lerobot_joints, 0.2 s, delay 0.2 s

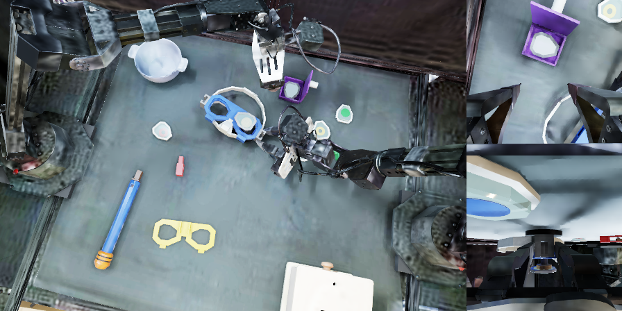R joints -20 20 48 -1 -41 1, 149 -38 30, 29 83 -47, -94 33 0, 26. L joints 34 38 -26 -8 63 18, 291 -27 82, 4 -28 -96, -96 -27 4, 59. Camera -101 -10 727, 26 5 -96, 21 -98 1
{"right_j1.pos": -20.1, "right_j2.pos": 19.9, "right_j3.pos": 47.5, "right_j4.pos": -0.6, "right_j5.pos": -40.7, "right_j6.pos": 0.6, "right_grip.pos": 43, "left_j1.pos": 33.8, "left_j2.pos": 37.6, "left_j3.pos": -25.7, "left_j4.pos": -7.7, "left_j5.pos": 63.0, "left_j6.pos": 18.2, "left_grip.pos": 98}

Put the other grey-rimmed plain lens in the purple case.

{"right_j1.pos": -20.1, "right_j2.pos": 19.9, "right_j3.pos": 47.5, "right_j4.pos": -0.6, "right_j5.pos": -40.7, "right_j6.pos": 0.6, "right_grip.pos": 0, "left_j1.pos": 26.8, "left_j2.pos": 18.1, "left_j3.pos": 1.0, "left_j4.pos": 3.7, "left_j5.pos": 52.1, "left_j6.pos": -28.7, "left_grip.pos": 100}
